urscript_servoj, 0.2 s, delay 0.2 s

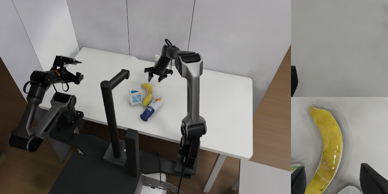R joints 29 116 -83 17 50 -6, 353 -45 107, 3 31 -95, 45 -85 -27, 56. L joints 1 1 -29 0 67 1, 105 309 262, 80 -1 -60, 0 -100 1, 100. Camera -629 -276 1030, 66 19 -73, 28 -96 0
servoj([0.5061, 2.0280, -1.4478, 0.2897, 0.8688, -0.1129]) # right
rq_move(112) # right
servoj([0.0142, 0.0093, -0.4991, -0.0029, 1.1646, 0.0157]) # left
rq_move(0) # left

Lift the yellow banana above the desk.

servoj([0.5071, 2.0851, -1.5070, 0.2984, 0.9160, -0.1330]) # right
